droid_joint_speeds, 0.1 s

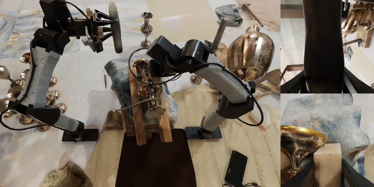R joints 65 94 121 -87 18 51, 196 -58 357, 49 30 -82, 21 -95 -22, 35. L joints -19 85 111 -37 60 99, 277 96 518, 17 -98 -9, -3 9 -100, 43. Camera -197 7 886, 47 0 -88, -2 -100 -1

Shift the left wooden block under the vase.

[-0.09, 0.04, 0.07, -0.02, -0.05, -0.08, 0.68, 0.00, 0.00, 0.00, 0.00, 0.00, 0.00, 1.00]
